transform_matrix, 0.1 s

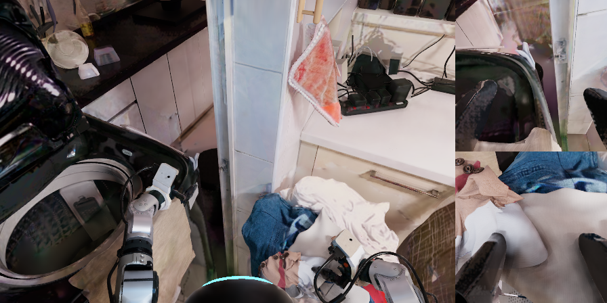R 318 -198 1, 54 57 -62, 71 -71 -3, 65. L 511 170 83, 86 -39 -33, -46 -87 -18, 76. Camera -33 9 700, 73 3 -68, 1 -100 -4
right matrix: 0.457 0.707 0.540 0.318 0.424 -0.707 0.566 -0.198 0.782 -0.030 -0.623 0.001; gripper: 0.065
left matrix: 0.215 -0.465 0.859 0.511 -0.310 -0.867 -0.391 0.170 0.926 -0.182 -0.331 0.083; gripper: 0.076

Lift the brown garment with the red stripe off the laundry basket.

right matrix: 0.481 0.700 0.527 0.314 0.427 -0.712 0.557 -0.199 0.766 -0.043 -0.642 -0.007; gripper: 0.025
